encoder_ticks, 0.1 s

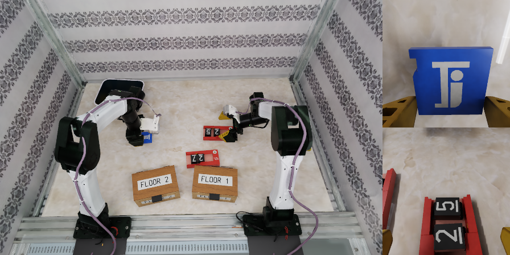R joints 1 121 77 -38 -63 -78, 391 -153 62, 5 89 -46, 100 -7 -3, 91. L joints -16 112 86 -63 4 71, 350 196 65, -1 -5 -100, -100 -7 1, 56. Camera -167 -41 893, 56 2 -83, -1 -100 -3
2058,3428,2920,1620,1335,1155,91,1862,3319,3022,1329,2093,2853,56

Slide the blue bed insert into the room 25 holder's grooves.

1997,3433,2978,1424,1340,962,93,1862,3319,3022,1329,2093,2853,49
